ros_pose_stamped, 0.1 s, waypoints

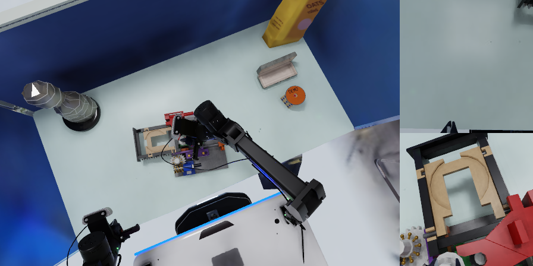R 407 -19 145, 18 66 -72, 86 -46 -21, 13. L 231 273 194, 47 0 -88, -1 -100 0, 0. Camera 284 -35 968, 14 -6 -99, -37 -93 0
right_pose: {position: {x: 0.4075, y: -0.0190, z: 0.1454}, orientation: {x: -0.816, y: -0.444, z: -0.257, w: 0.267}}
right_gripper: {position: 0.0128}
left_pose: {position: {x: 0.2306, y: 0.2729, z: 0.1938}, orientation: {x: 0.971, y: -0.005, z: 0.241, w: 0.001}}
left_gripper: {position: 0.0000}

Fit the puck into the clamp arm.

right_pose: {position: {x: 0.4061, y: -0.0181, z: 0.1440}, orientation: {x: -0.816, y: -0.444, z: -0.251, w: 0.271}}
right_gripper: {position: 0.0000}
left_pose: {position: {x: 0.2303, y: 0.2731, z: 0.1936}, orientation: {x: 0.971, y: -0.008, z: 0.238, w: 0.002}}
